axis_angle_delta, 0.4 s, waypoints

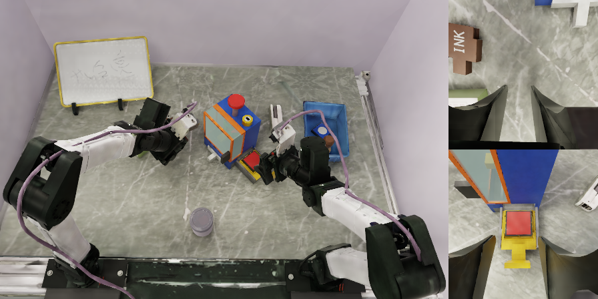R 302 -160 96, 69 59 -43, 65 -76 0, 63. L 348 120 53, 44 -38 -81, -75 -65 -11, 34. Camera -175 -14 938, 52 -3 -86, 1 -100 4

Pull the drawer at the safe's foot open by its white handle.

right position: 0.1 0.0 -0.1; rotation: -0.50 0.38 0.78 0.6; gripper: 6.3
left position: -1.0 -6.0 1.0; rotation: -0.83 -0.56 0.00 22.4; gripper: 3.4
